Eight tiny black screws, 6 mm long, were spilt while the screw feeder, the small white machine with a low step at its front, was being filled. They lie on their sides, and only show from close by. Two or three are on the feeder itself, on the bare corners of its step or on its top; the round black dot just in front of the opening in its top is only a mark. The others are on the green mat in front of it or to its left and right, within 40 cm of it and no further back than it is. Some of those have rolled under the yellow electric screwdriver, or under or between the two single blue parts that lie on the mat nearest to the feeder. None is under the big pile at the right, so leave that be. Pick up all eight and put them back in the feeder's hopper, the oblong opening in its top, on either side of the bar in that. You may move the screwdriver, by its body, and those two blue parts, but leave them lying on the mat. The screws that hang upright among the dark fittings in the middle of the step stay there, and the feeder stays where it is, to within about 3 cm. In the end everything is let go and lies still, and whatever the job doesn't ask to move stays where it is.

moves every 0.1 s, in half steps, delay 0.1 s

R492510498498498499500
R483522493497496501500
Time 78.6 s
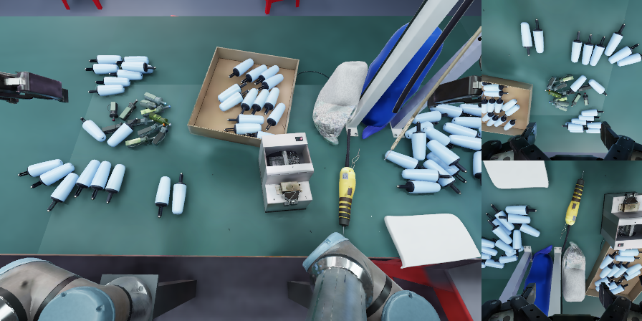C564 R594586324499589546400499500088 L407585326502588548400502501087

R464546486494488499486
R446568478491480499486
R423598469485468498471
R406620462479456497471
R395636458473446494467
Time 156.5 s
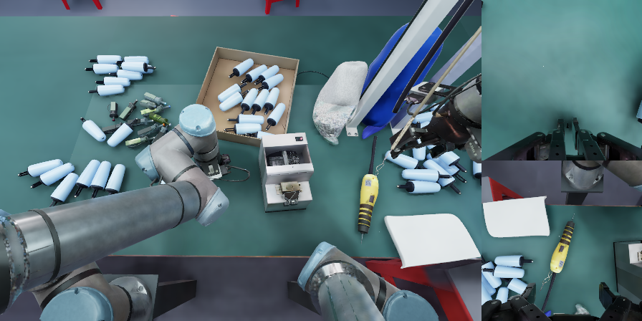C564 R597624315500600500400500500087 L474686328499600499405499467007

L502484501500496500493
L503470502
L507444500500502500500
L513422501
L514424499501506498498
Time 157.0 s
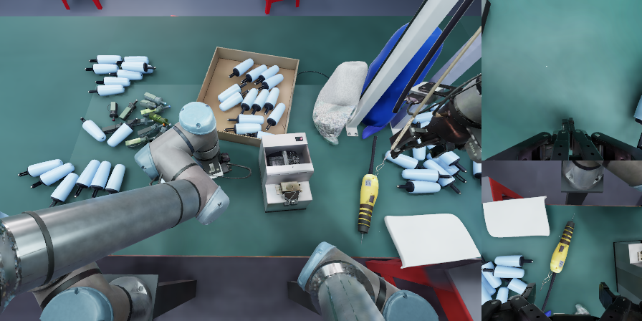C564 R597624315500600500400500500087 L475682328499600499406499466002

L514432499
L510452499
L505468499
L503482499
L500490500
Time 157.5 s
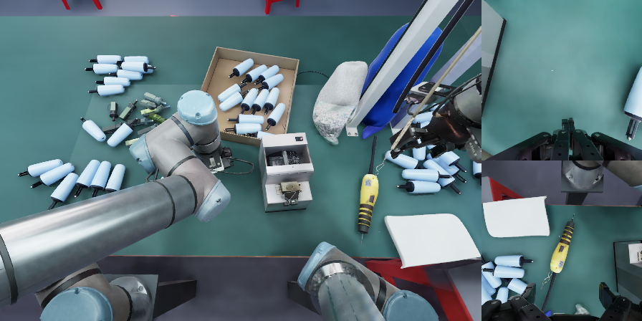C564 R597624315500600500400500500087 L476674328500600500405500467002

L500494500
hold
hold
hold
hold
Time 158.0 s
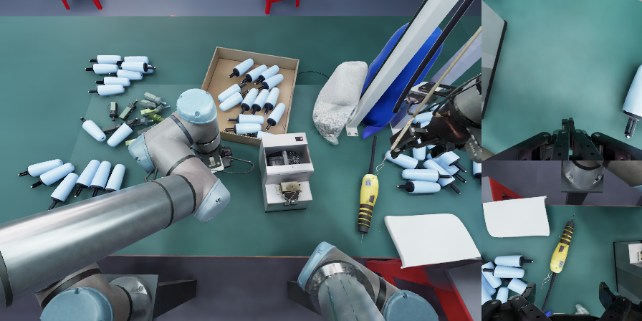C564 R597624315500600500400500500087 L476673328500600500405500468002

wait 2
L502488501
L503474499
L518444501500502500498
L531418499500504500498
L567390500500510500498
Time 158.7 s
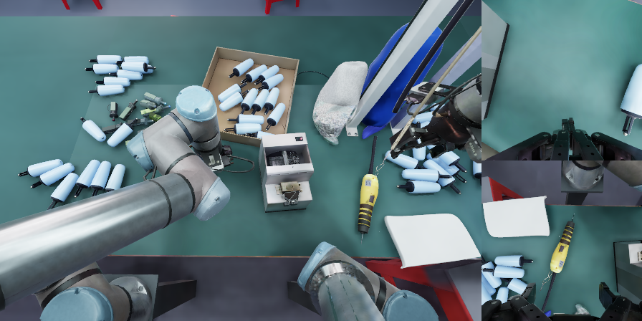C564 R597624315500600500400500500087 L477670328500600500405500469002

L596370498500514500498
L631366497500516500498
L654368497500518500498
L676380496500520500498
L689394497499522502498
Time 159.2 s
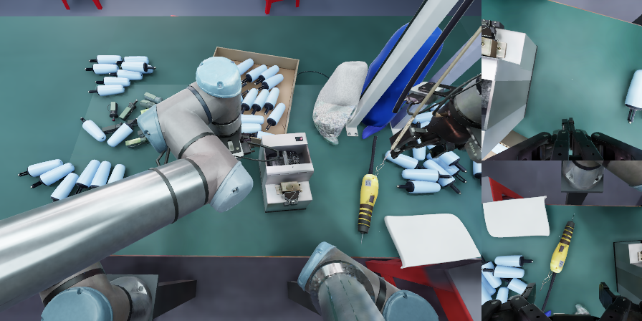C564 R597624315500600500400500500087 L495650328500600500403500476002

L699416495499522502498
L705432494499522502498
L695462495500518500498
L683488495500516500498
L648526496500512500498
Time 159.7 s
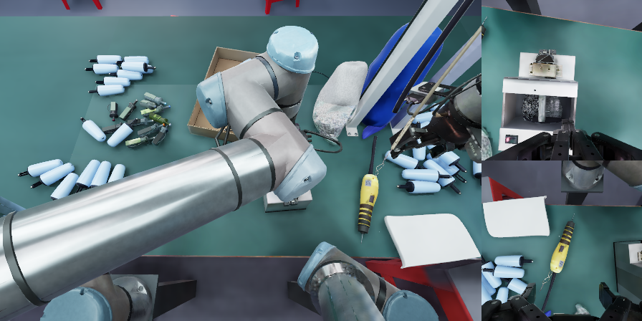C564 R597624315500600500400500500087 L524639328500600500401500487002

L616556496500510500498
L575578498500506500498
L546592497
L524584498
L511574497
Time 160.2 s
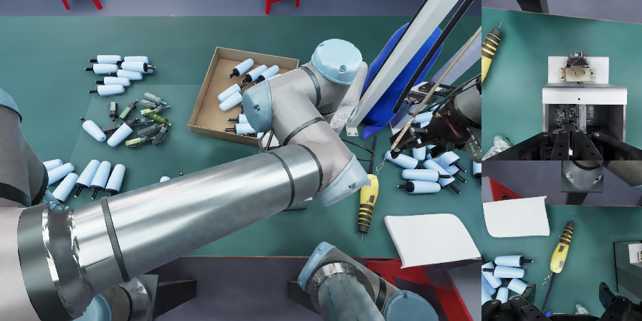C564 R597624315500600500400500500087 L538646327500600500400500491002

L505552499
L503534499
L501522498
L501514498
L499510497
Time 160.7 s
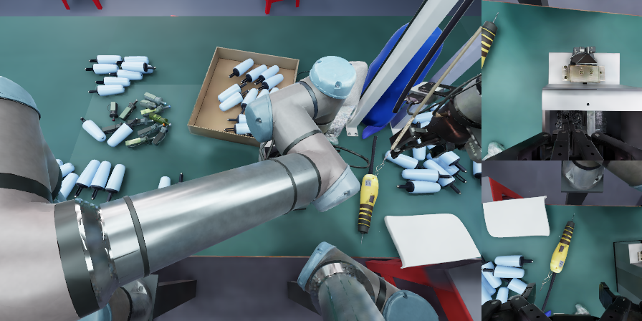C564 R597624315500600500400500500087 L539653327500600500400500491002

L499506497
hold
hold
hold
hold
